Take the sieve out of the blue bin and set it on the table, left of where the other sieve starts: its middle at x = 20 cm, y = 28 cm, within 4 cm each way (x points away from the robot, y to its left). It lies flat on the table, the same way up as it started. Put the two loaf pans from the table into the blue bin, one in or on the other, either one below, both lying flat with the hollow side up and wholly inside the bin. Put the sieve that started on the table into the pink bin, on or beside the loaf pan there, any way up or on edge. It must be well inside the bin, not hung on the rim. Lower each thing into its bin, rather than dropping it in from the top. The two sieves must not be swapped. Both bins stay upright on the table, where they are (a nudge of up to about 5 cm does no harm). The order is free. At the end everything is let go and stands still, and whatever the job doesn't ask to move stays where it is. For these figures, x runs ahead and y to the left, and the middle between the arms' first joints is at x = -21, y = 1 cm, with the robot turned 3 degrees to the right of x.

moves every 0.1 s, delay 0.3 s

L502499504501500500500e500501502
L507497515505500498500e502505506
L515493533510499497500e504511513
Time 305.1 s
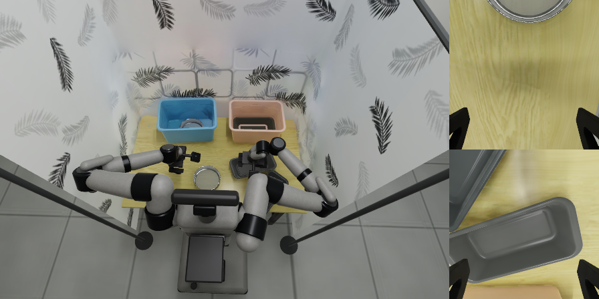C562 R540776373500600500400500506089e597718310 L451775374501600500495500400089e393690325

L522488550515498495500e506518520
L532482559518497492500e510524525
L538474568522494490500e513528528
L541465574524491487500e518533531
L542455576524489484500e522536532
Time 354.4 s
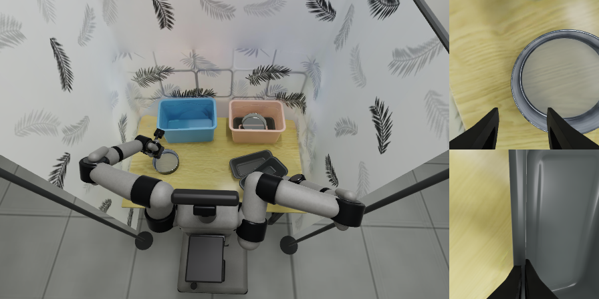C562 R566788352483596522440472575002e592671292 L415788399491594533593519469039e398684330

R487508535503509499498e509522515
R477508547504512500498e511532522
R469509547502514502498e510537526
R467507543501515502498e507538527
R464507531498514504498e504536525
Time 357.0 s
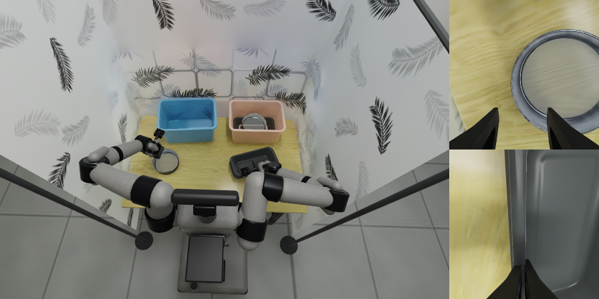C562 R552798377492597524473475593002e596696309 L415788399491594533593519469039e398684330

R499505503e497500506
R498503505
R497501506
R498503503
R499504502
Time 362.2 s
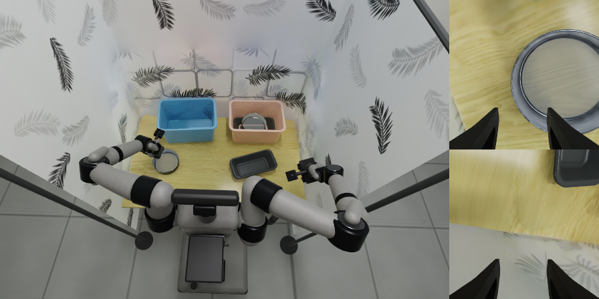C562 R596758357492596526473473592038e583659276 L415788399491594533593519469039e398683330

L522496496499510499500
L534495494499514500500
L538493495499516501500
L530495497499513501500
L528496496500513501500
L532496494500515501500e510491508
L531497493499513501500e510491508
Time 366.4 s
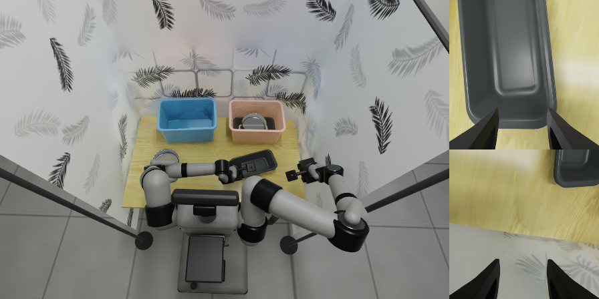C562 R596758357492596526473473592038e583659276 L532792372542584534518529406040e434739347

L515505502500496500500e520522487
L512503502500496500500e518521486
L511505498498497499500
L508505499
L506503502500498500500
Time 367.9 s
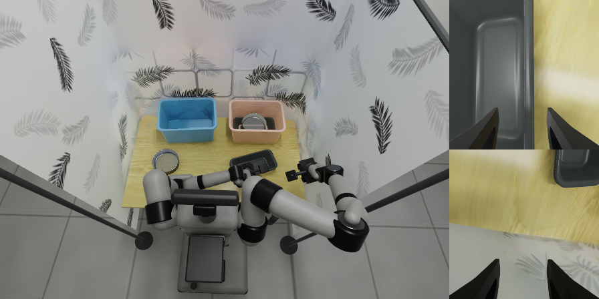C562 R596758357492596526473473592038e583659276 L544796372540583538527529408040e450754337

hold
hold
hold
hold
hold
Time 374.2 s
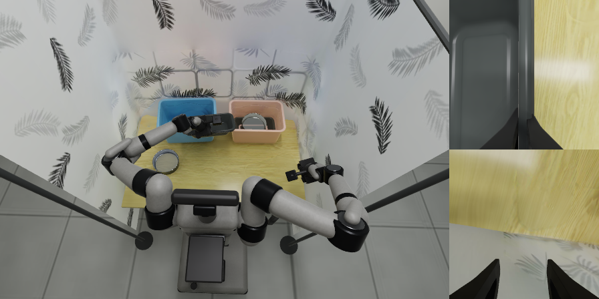C562 R596758357492596526473473592038e583659276 L489758411548587514512509401004e405703345

L480491521501501501497
L480490521
L475489528502502499497
L483488521
L483490519
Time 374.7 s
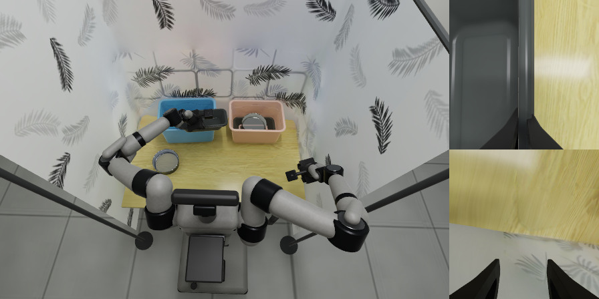C562 R596758357492596526473473592038e583659276 L479758421548587511510507401004e404701345

L481491521500503500497
L477490527
L482490520
L490488515
L495487514502503499497
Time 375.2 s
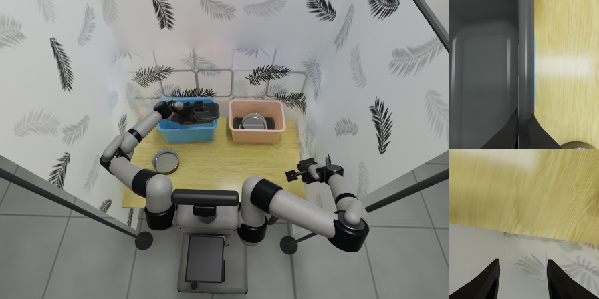C562 R596758357492596526473473592038e583659276 L466758432548587510509506401004e405701346

L492488516
L491489514
L495489511501502500497
L499488510
L500487509
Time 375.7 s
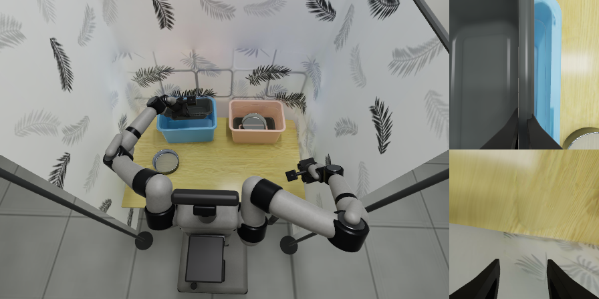C562 R596758357492596526473473592038e583659276 L459758438549587509508506401004e407702348

L500487508
L499487508
L499487508
L499487508
L501487507
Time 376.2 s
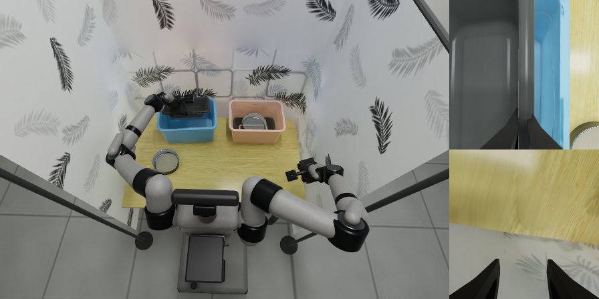C562 R596758357492596526473473592038e583659276 L457758441549587508507505400004e409703349

L502487505
L504488504
L504488504
L504488504
L504487504
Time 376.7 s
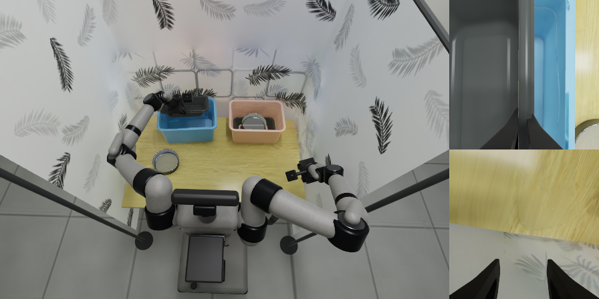C562 R596758357492596526473473592038e583659276 L456758442549587508507505400004e409703350

L503490503
L502494502
L502498500
hold
hold
hold
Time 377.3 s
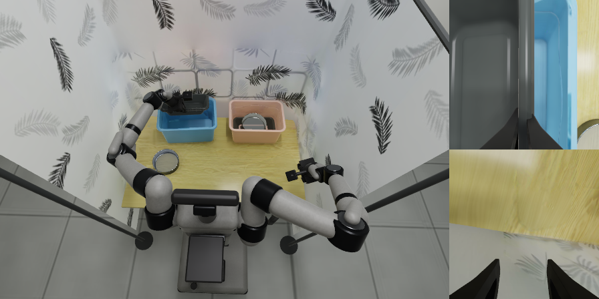C562 R596758357492596526473473592038e583659276 L456755443549587509506507400004e410702350

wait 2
L499514504
L499529508500501500497
L499527505
L499533500
L499536502
L499540505
L499531501
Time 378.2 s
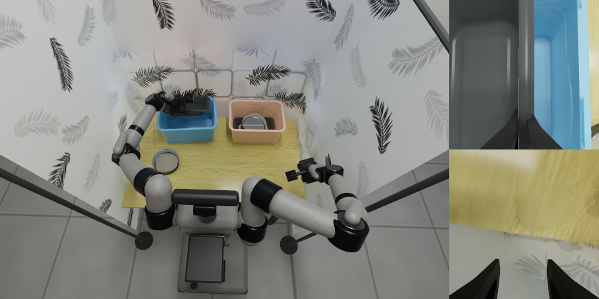C562 R596758357492596526473473592038e583659276 L457763444549587508504506400004e413706352

L499531500
L499533503
L501537502
L501542498
L500541497
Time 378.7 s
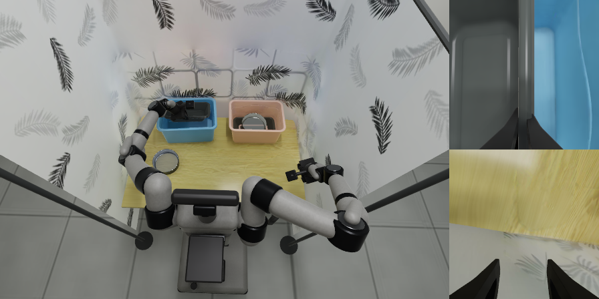C562 R596758357492596526473473592038e583659276 L456776446549587508504507400004e416713354

L500528499
L501523498
L502521498
L501522497
L500522495
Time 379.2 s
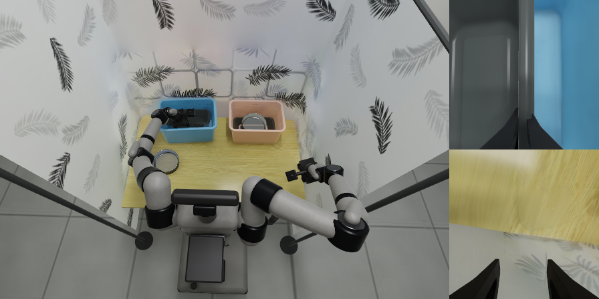C562 R596758357492596526473473592038e583659276 L456793446549587508504506400004e422720355

L499517496
L499513498
L501510500
L501510499
L500511498
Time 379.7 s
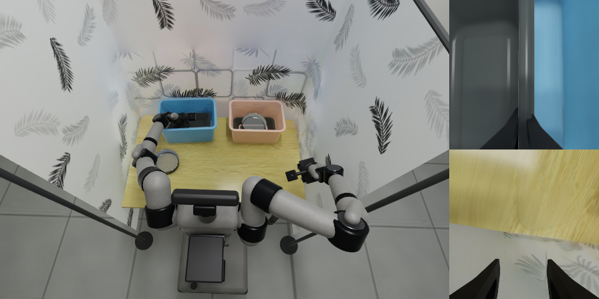C562 R596758357492596526473473592038e583659276 L456800444549587507504506400004e425723356

L499511498
L499511499
L500511499e508502504
L502508499
L501504499
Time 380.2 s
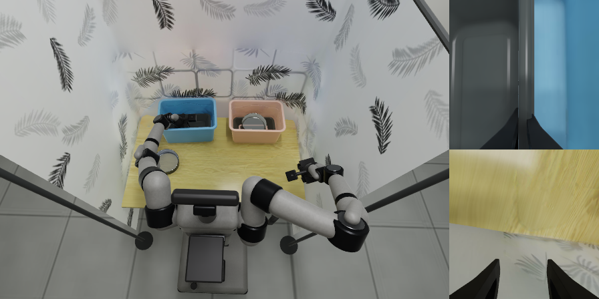C562 R596758357492596526473473592038e583659276 L456802445549587508504507400004e427724356

L499502499
L499502499
L500502500
hold
L498502500
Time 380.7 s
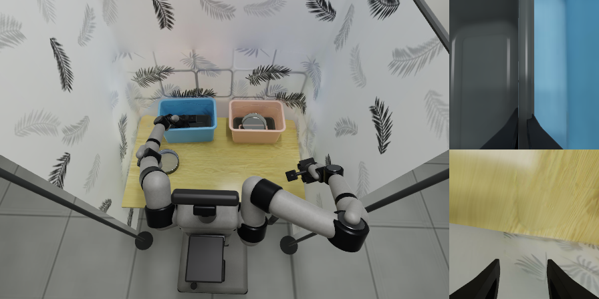C562 R596758357492596526473473592038e583659276 L457804444549587507504506400004e428724357

L498502500
L499502499
hold
hold
hold
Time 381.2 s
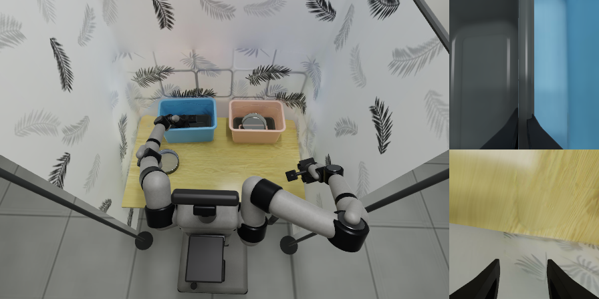C562 R596758357492596526473473592038e583659276 L457804444549587508505507400004e428724357

L501501499500501500527
L500501499500501500527
L500501500500501500520
hold
L501502497
L502502497
hold
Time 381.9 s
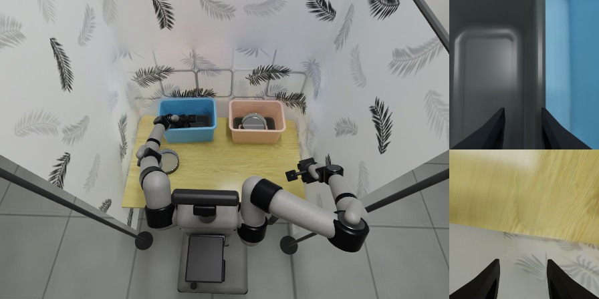C562 R596758357492596526473473592038e583659276 L456804445549587509505508400029e428724357

L500490501
L499480502
L498466503
L496457504
L495448503
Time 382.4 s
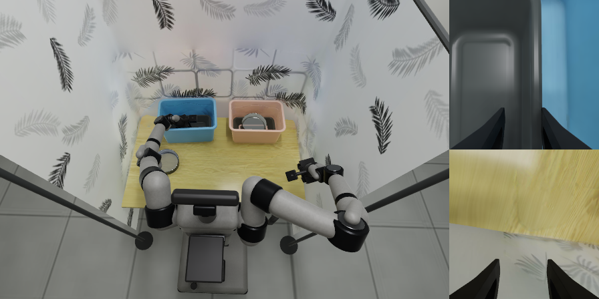C562 R596758357492596526473473592038e583659276 L458802444550586508504507400029e426722357

L495443502
L495441496
L496440491
L496445480
L496450472
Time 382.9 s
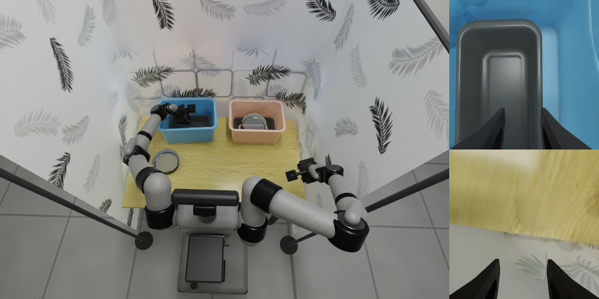C562 R596758357492596526473473592038e583659276 L458776446550586509504508400029e416711353

L495472481
L493492494
L495504499
L498506498
L499505499
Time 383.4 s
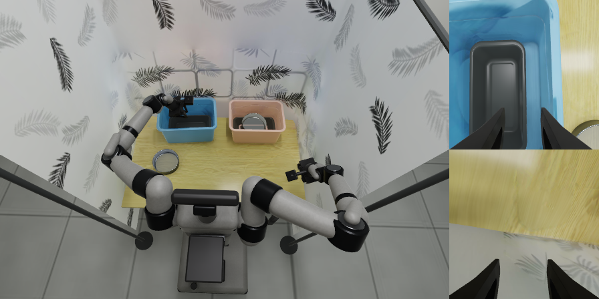C562 R596758357492596526473473592038e583659276 L457755438550586509503509400029e406700347

L499504499
L499503499
L499502500
hold
hold
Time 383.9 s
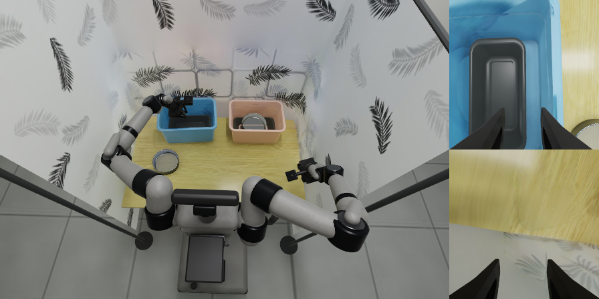C562 R596758357492596526473473592038e583659276 L457757438549587509503508400029e406700347

hold
hold
hold
hold
hold
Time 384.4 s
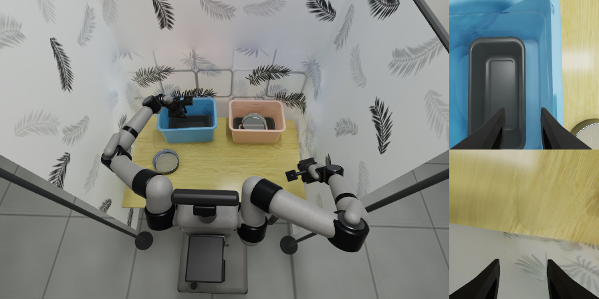C562 R596758357492596526473473592038e583659276 L457757438549587509504508400029e406700347

hold
hold
hold
hold
hold
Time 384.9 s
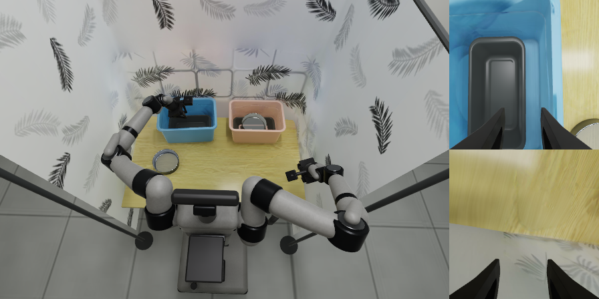C562 R596758357492596526473473592039e583659276 L457757438549587509504508400029e406700347

hold
hold
hold
hold
hold
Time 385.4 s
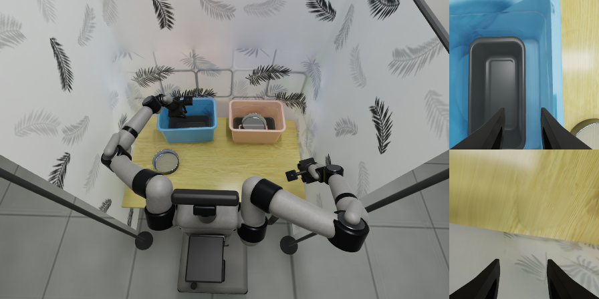C562 R596758357492596526473473592039e583659276 L457757438549587509504508400029e406700347

done
